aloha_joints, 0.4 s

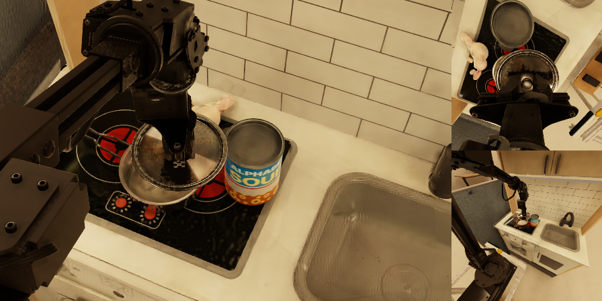R joints 8 15 11 4 63 -113, 326 50 124, 2 1 -100, -88 -48 -2, 17. Camera 21 -141 629, 51 24 -82, 42 -91 0
[0.134, 0.264, 0.188, 0.076, 1.105, -1.965, 0.33]

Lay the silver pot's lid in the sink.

[-0.209, 0.353, 0.099, 0.057, 1.116, -2.176, 0.02]
